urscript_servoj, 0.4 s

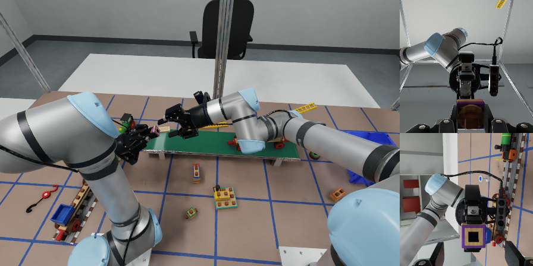R joints 115 -81 107 -154 -32 43, 380 203 369, -8 90 -43, 1 -43 -90, 69. L joints -51 -106 -116 -178 41 31, 379 244 349, 10 -90 43, 99 9 -5, 31. Camera -110 57 897, 67 3 -74, 6 -100 1
servoj([2.0136, -1.4131, 1.8702, -2.6822, -0.5593, 0.7460]) # right
rq_move(56) # right
servoj([-0.8919, -1.8490, -2.0224, -3.1061, 0.7119, 0.5336]) # left
rq_move(165) # left

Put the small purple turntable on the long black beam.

servoj([1.9987, -1.4279, 1.8748, -2.6533, -0.5506, 0.7244]) # right
rq_move(45) # right
rq_move(254) # left
